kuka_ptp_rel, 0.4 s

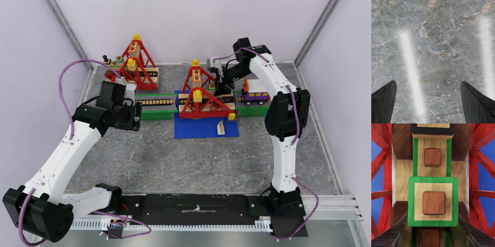R joints 13 131 124 -69 -48 -72, 448 -95 143, -1 76 -65, 100 2 0, 31. L joints -16 67 62 -50 -3 -5, 269 234 181, 56 -10 -82, -18 -98 0, 55. Camera -110 4 850, 49 3 -87, 1 -100 -3

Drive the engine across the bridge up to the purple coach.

R: PTP_REL {A1 -1.67, A2 0.16, A3 0.38, A4 -2.09, A5 -0.33, A6 -2.51}
R: GRIP(17.6)
L: GRIP(55.7)
